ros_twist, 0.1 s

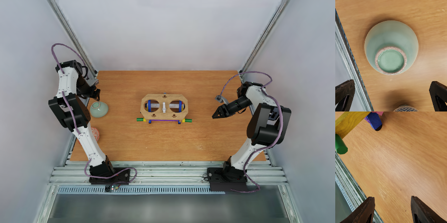R 289 -265 130, -9 67 -74, 44 -64 -63, 39. L 414 458 132, 1 1 -100, -18 -98 -2, 82. Camera -107 4 858, 51 0 -86, 0 -100 0

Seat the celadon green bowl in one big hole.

right_twist: {linear: {x: 0.000, y: 0.000, z: 0.000}, angular: {x: 0.00, y: 0.00, z: 0.00}}
right_gripper: {position: 0.038}
left_twist: {linear: {x: 0.003, y: 0.001, z: -0.004}, angular: {x: 0.00, y: 0.00, z: 0.00}}
left_gripper: {position: 0.082}
